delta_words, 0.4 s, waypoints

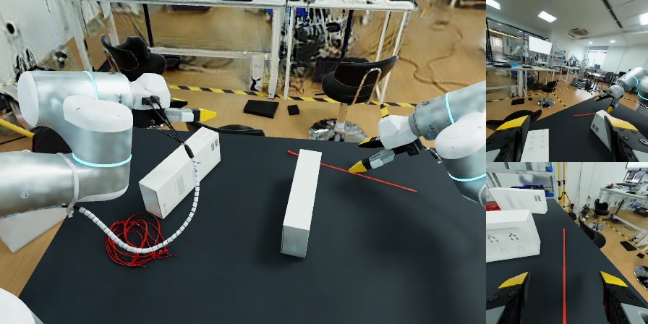R 330 729 819, -69 64 33, 43 -1 90, 109. L -114 536 791, 72 35 60, 68 -20 -71, 110. Camera 792, 0 67 74, 100 0 0

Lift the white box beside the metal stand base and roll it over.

R left 1 up 4 tipaway 0 open 1 L right 48 down 45 near 54 tipnear 21 cw 4 tipright 16 close 1
